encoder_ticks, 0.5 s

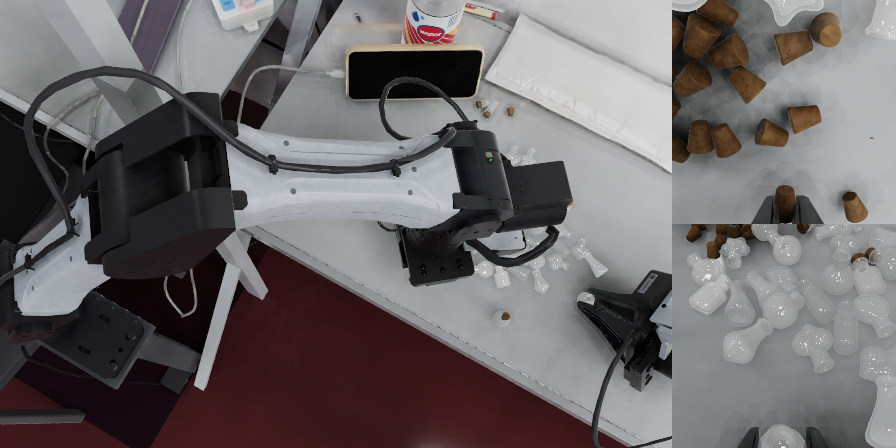R joints -12 113 47 -25 -64 -90, 303 -219 18, 18 88 -44, 98 -21 -1, 17. L joints -52 129 102 -66 0 -1, 259 -18 26, -3 5 -100, -77 -64 -1, 7. Camera 58 -22 795, 23 13 -96, 49 -87 0
1912,3334,2587,1767,1322,1026,17,1458,3517,3206,1298,2044,2032,7

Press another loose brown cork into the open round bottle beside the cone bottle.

1912,3334,2588,1767,1323,1026,10,1464,3440,3136,1312,2052,1457,2
